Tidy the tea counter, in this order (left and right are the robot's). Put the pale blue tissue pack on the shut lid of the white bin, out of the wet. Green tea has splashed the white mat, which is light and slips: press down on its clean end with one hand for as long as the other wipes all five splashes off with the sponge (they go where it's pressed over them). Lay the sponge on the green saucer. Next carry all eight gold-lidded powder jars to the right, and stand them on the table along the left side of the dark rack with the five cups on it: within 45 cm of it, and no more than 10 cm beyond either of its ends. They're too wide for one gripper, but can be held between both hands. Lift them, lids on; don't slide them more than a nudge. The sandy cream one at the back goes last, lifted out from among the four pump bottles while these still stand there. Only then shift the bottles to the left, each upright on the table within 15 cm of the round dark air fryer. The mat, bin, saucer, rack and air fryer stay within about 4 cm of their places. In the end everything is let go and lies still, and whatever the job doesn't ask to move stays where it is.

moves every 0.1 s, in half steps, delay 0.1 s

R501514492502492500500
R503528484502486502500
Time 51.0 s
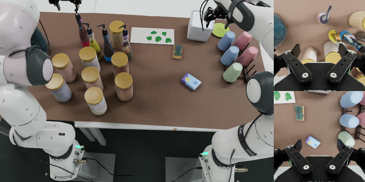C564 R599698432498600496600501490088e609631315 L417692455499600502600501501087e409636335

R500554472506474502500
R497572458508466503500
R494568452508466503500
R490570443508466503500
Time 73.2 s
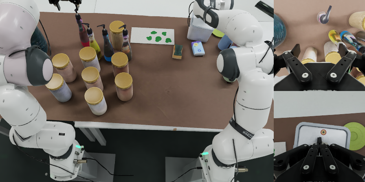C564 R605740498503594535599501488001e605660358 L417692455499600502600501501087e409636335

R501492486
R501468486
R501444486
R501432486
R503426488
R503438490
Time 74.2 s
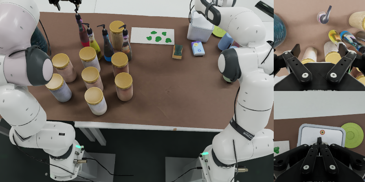C564 R605733498503594534599501488001e605658356 L417692455499600502600501501087e409636335

R504476494
R504478494
R502482496
R500490496
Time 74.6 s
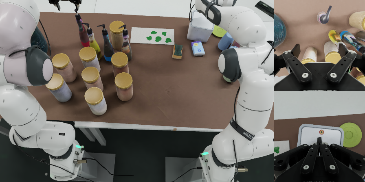C564 R605731497504594534599500487001e605658356 L417692455499600502600501501087e409636335

hold
hold
R500504500
R502504500
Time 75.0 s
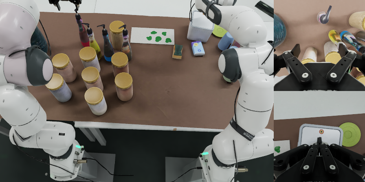C564 R605730497504594534599500487001e605657355 L417692455499600502600501501087e409636335

R502504500
R500504500
R500504500
R500504500
R500504500
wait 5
R495502482496496500514
R489504465494492500506
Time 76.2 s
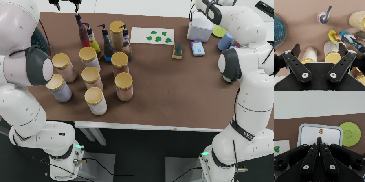C564 R606730497504594534599500487001e605657355 L417692455499600502600501501087e409636335

R485502435490486501519
R483496409486482501507
R484488397486480501512
R485482385486480501515
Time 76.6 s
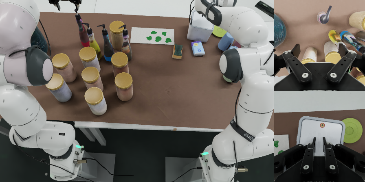C564 R604732491503595530600499491020e605654352 L417692455499600502600501501087e409636335

R487482379488480501515
R489484376488480501513
R489502378488482501518
R489518382488482501517
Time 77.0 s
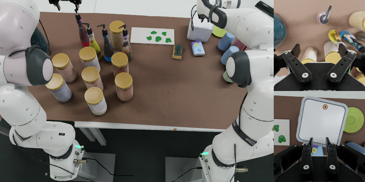C564 R603731477501597524600499498035e606646343 L417692455499600502600501501087e409636335

R491526400490484501517
R492544420494484500525
R491558436496486500516
R490564449498486500516
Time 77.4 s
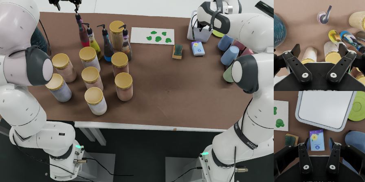C564 R601736463500598518600499504059e606641336 L417692455499600502600501501087e409636335

R491566461498488502517
R492558473500490502514
R493550481500492502514
R493542488500492502500
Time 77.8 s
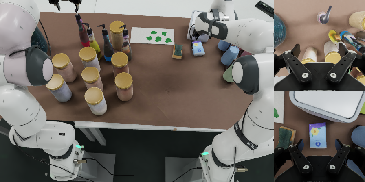C564 R601747457500599516600499508081e606640336 L417692455499600502600501501087e409636335

R494536494500492502500
R494526502502494502500
R494522506502494502505
R495520508502494502505
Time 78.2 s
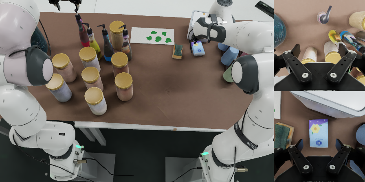C564 R600752455500599514600499509083e606641336 L417692455499600502600501501087e409636335

R497520508502494502505
R497520508502494502500
R497522508502494502500
R497520508502494504500
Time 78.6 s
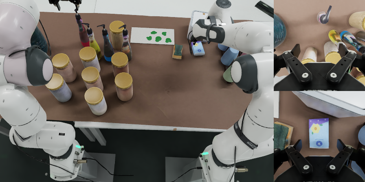C564 R600755454500599514600499510088e606641337 L417692455499600502600501501087e409636335

R497516508502496504500
R497510510
R497504510
R497502510
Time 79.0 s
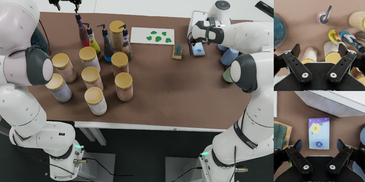C564 R600757454500599514599499510088e606642338 L417692455499600502600501501087e409636335

R497502510
R495502510
R497502508
R496502506
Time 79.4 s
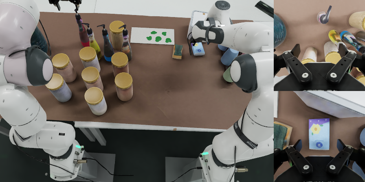C564 R600757455500599515599499511088e606642338 L417692455499600502600501501087e409636335

R498502504
R498500504
R496498502
R496498502
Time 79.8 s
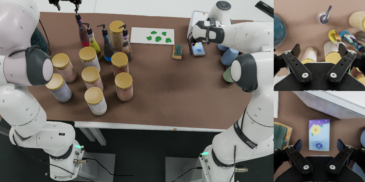C564 R600758455498599515599500512088e606642338 L417692455499600502600501501087e409636335

R496498502
hold
hold
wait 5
R500516502
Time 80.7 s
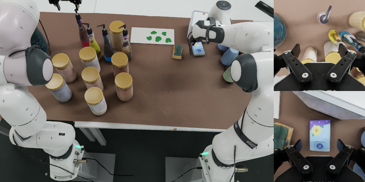C564 R599757455498599515599501512088e606642339 L417692455499600502600501501087e409636335

R500532504
R501544508
R501548510
R501546512
R501536510502498500500
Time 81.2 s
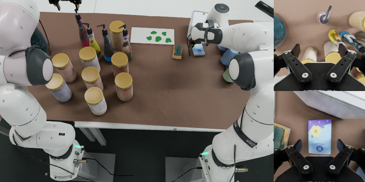C564 R599763456498599515599501511088e606644341 L417692455499600502600501501087e409636335

R501526510
R499520508
R498516506
R498516506
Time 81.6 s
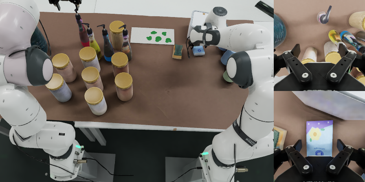C564 R599768457498599515599500512088e606646344 L417692455499600502600501501087e409636335

R498516506
R498516506
R500510506
R500506504
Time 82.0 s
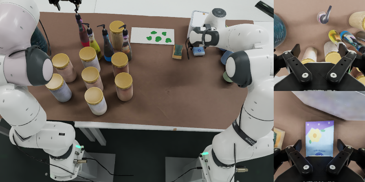C564 R599770457498599515599500512088e605647345 L417692455499600502600501501087e409636335

R500500504
hold
hold
hold
R500500502500498500460
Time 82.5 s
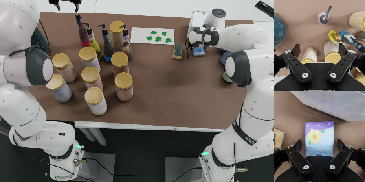C564 R599771457498599515599500512088e605648345 L417692455499600502600501501087e409636335

R500500500500500500460
R500500500500500500460
R498500500500500500464
R500502498500500500478
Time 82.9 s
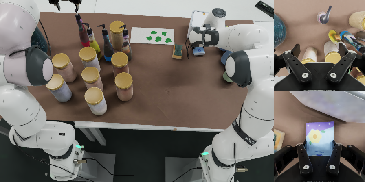C564 R599770458498599515599500513057e606648346 L417692455499600502600501501087e409636335

R500504496500500500480
R500502496500500500480
R500502496500500500480
R500502496
R500502496
R500502496
R500502496
R500502496
R500502496
R500502496
R500502496
R500502496
R500502496
R500502496
R500502496
R500502496
R500502496
R500502496
R500502496
R500502496
R501484492
R501466488
R503432484
R503400480
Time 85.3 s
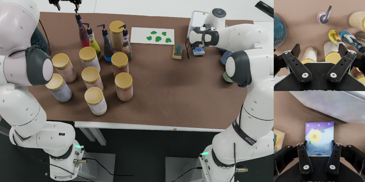C564 R599770458498599516599500513056e606647345 L417692455499600502600501501087e409636335

R503362480
R503336480
R505326492498502498490
R506324504498504498490
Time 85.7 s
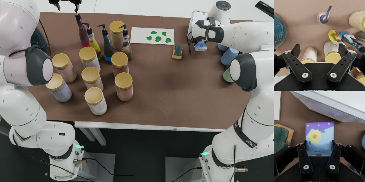C564 R598755457497599516599501513056e606642339 L417692455499600502600501501087e409636335

R510344531498508496490
R514366553498510496490
R518412579498514496490
R521450597498516494490
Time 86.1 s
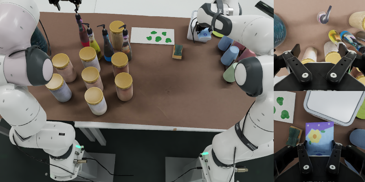C564 R598733459496599516599503512056e607639334 L417692455499600502600501501087e409636335

R521480597498516494490
R524498607498516494490
R524500605498516494490
R525494598498516494490
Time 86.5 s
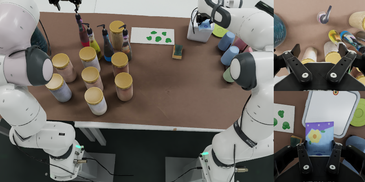C564 R599731471496599517600503507056e607645342 L417692455499600502600501501087e409636335

R522486583498514494490
R519484569498514494490
R518484557498512494490
R518486549498512494490
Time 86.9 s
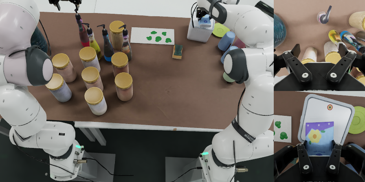C564 R602733482497599516600503503056e607653352 L417692455499600502600501501087e409636335

R517486541500510494490
R515486535500510494490
R512488525500508494490
R509492517498508494490
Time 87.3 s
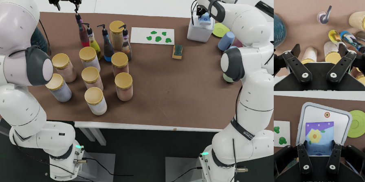C564 R603734486498599516600502501056e607658356 L417692455499600502600501501087e409636335

R509494513498508494490
R509496511498508494490
R509490509500508494490
R509486507500506494490
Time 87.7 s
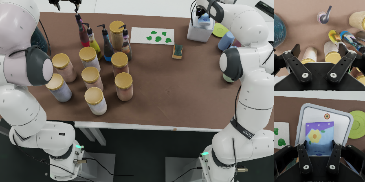C564 R603736487498599515600502500056e607660358 L417692455499600502600501501087e409636335

R509480507500506494490
R509478509500506494490
R509478509500506494490
R509478507500506494490
R508482505500506494490
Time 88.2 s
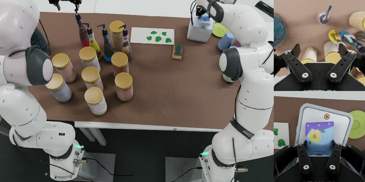C564 R603736488498599515600502499056e607660358 L417692455499600502600501501087e409636335

R506490504500504496490
R504496502
hold
hold
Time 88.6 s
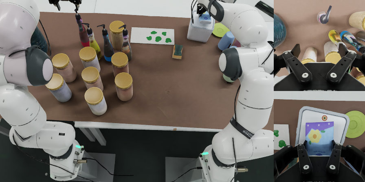C564 R604734489499599515600502497056e607661358 L417692455499600502600501501087e409636335

hold
hold
hold
hold
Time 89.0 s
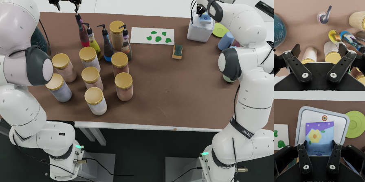C564 R604734489500599515600500497056e606661359 L417692455499600502600501501087e409636335

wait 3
R500504498
R500508496
R498514496
R498518494
R498520494
R498522494
R498518496
R498516498
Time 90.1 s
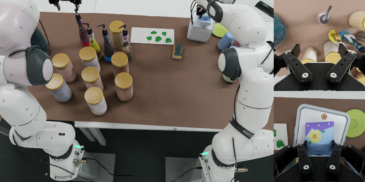C564 R604736488500599514600500497056e606661359 L417692455499600502600501501087e409636335

R496514498
R496512498
R496510498
R496508498
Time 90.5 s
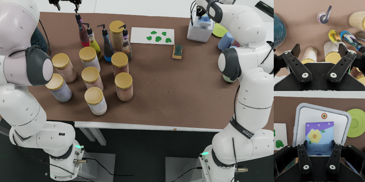C564 R604737488500599514600500497056e606661359 L417692455499600502600501501087e409636335

R496506500504498500532
R496506500504498500532
R498504496502500500532
R500502494500500500523
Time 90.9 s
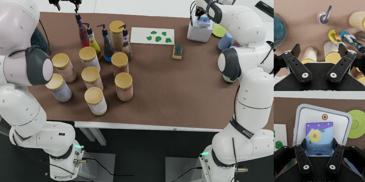C564 R604738488500599515600500497071e606661359 L417692455499600502600501501087e409636335

R500498494500500500512
R500494494
R500494494
R500496494
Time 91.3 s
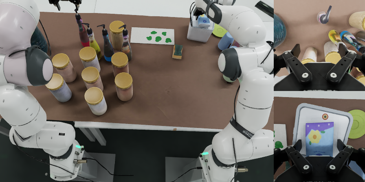C564 R604739488500599516600500497088e606661358 L417692455499600502600501501087e409636335

hold
hold
hold
hold
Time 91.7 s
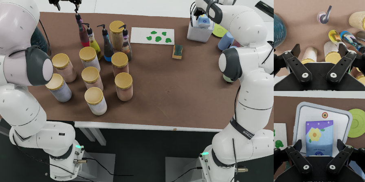C564 R604738487500599515600500497088e606660357 L417692455499600502600501501087e409636335

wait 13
R500486502
R500470502
R500444500
R500424494
R501422488
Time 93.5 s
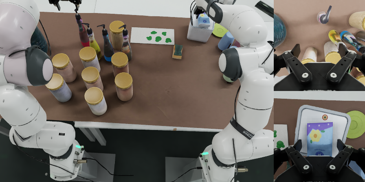C564 R604735488500599517600500497088e606660357 L417692455499600502600501501087e409636335

R501430486
R503454488
R503478490
R503492492
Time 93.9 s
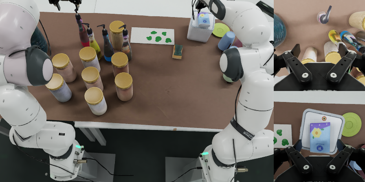C564 R603725488500598517600500497088e606658356 L417692455499600502600501501087e409636335

R503498492
R503498492
R503498492
R504496494
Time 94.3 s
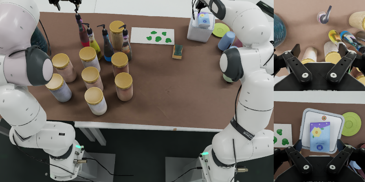C564 R603725487501599517600500497088e606658356 L417692455499600502600501501087e409636335

R502496498
hold
hold
hold
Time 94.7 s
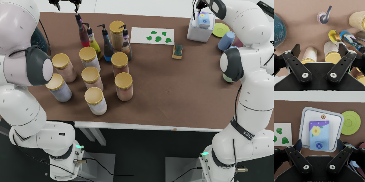C564 R604724486501599515600500497088e607658356 L417692455499600502600501501087e409636335

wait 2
R495500488 L509482509506496502500
R490498477 L520466521510492501500
R485494459 L535444534518486503488
R482490443 L545430541522482504488
R481486431 L549424544525480506489
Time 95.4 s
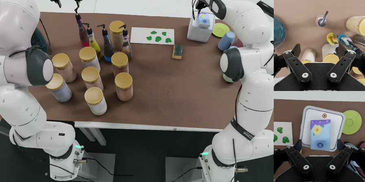C564 R603724485500599515600500497088e606657355 L420687458500600508600500504081e410636335

R486488441 L534446532518486505500
R483490433504502498500 L537448533518484505491
R479494427506504498500 L539448539521482506491
R474496420508504497500 L549440544525478506492
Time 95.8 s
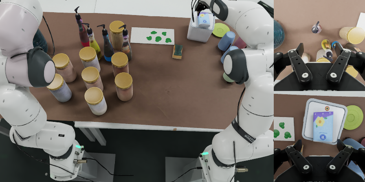C564 R600722479500599515600500497088e606651349 L426678462498598518599500512070e411636334

R479498427506502500500 L543450539521482506500
R478498423508504499500 L551454538521482506491
R476502422510506497500 L555454542523480506491
R472506416512506497500 L566452547527478506492
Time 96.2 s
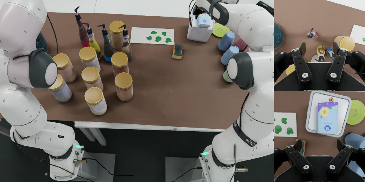C564 R596722471501599517600500496088e605644341 L434670466493596528598501520061e414637334

R477506428510504497500 L553462540520484504500
R475512432512506499500 L559466538522482504491
R475516438516510499500 L563468539524480504491
R471524440518512499500 L575464541528478504492
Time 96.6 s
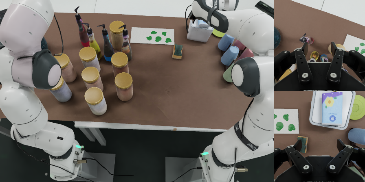C564 R592723464503598521600499494088e605639333 L443664471489592537596500529052e416637336

R476520448514508499500 L561474532520484504500
R474526452516508499500 L566478527522482504491
R475530460518510499500 L570482529524480504491
R469540462522512498500 L584482530528478504492
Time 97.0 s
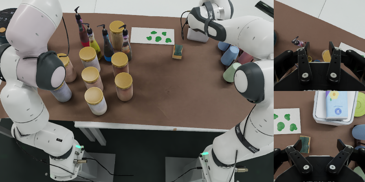C564 R587726460505596528599498490088e604636327 L453660474483587546593498537043e420639337

R475534464518510499500 L570486525522484502500
R473538460514508499500 L574492523522484502491
R471538458514508501500 L574498525524480504491
R469542456514508501500 L586500524528478504492
